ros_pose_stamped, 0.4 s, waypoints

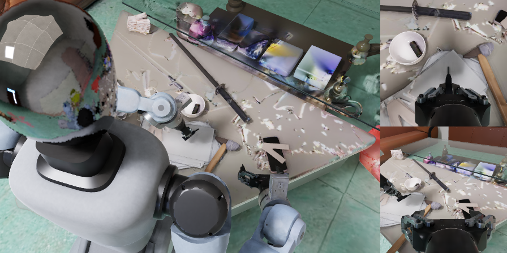R 293 -325 234, 77 22 -59, 26 -96 -2, 103. L 431 -51 74, 30 -21 -93, -56 -83 1, 17. Camera -194 -249 1163, 51 16 -84, 29 -96 0
right_pose: {position: {x: 0.2931, y: -0.3250, z: 0.2342}, orientation: {x: -0.886, y: -0.114, z: -0.445, w: 0.068}}
right_gripper: {position: 0.1034}
left_pose: {position: {x: 0.4314, y: -0.0508, z: 0.0740}, orientation: {x: 0.939, y: -0.289, z: 0.177, w: 0.059}}
left_gripper: {position: 0.0171}

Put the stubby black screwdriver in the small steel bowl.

left_pose: {position: {x: 0.5467, y: -0.0353, z: 0.0800}, orientation: {x: 0.978, y: -0.085, z: 0.190, w: 0.017}}
left_gripper: {position: 0.0003}
